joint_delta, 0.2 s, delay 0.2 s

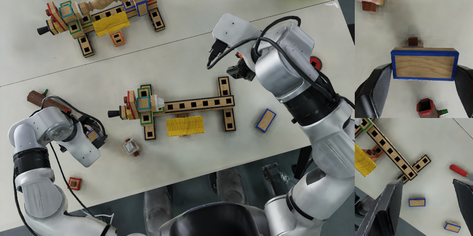R joints -149 -50 124 26 83 71 57, 326 -135 264, 27 15 -95, 68 -73 8, 50. L joints -87 69 -94 45 -5 -70 -70, 268 241 72, -10 -11 -99, -47 88 -5, 63. Camera 146 32 834, 16 -4 -99, -22 -98 0

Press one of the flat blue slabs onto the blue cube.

R500500500500500500500501 L519464512585534457530459
